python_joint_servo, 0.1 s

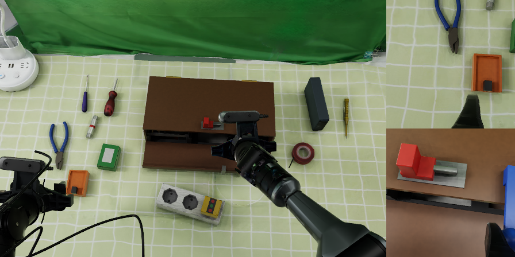R joints 37 107 -73 -29 33 49, 407 -72 103, 53 8 -84, 15 -99 0, 17. L joints 12 55 -40 -10 45 19, 246 331 175, 57 0 -82, 1 -100 0, 57. Camera 11 9 1027, 42 3 -91, 7 -100 0
right.servo_j([0.637, 1.864, -1.281, -0.507, 0.571, 0.859])
right.gripper.move(0.017)
left.servo_j([0.207, 0.956, -0.692, -0.175, 0.779, 0.325])
left.gripper.move(0.057)

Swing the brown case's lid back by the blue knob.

right.servo_j([0.639, 1.770, -1.290, -0.654, 0.540, 0.943])
right.gripper.move(0.013)
